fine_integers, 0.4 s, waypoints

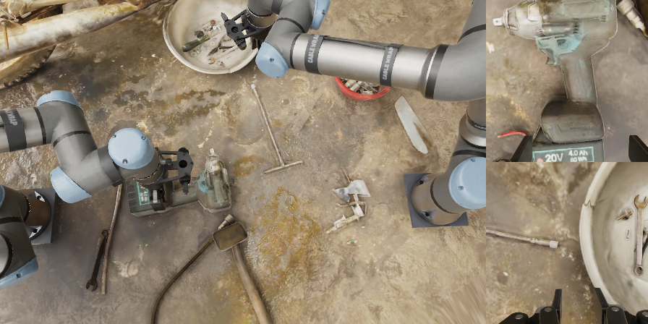R 448 -94 157, 5 0 -100, 88 48 4, 34. L 44 182 169, 0 0 -100, -100 -7 0, 87. Camera -199 -13 1150, 29 -2 -96, -4 -100 1
44804,-9388,15674,15806,26659,303,3387,4437,18152,16891,-22977,21363,-13,8724

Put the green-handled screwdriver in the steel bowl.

42112,-14143,16207,16010,27006,-7,3361,4434,18164,16888,-22976,21366,-9,8760
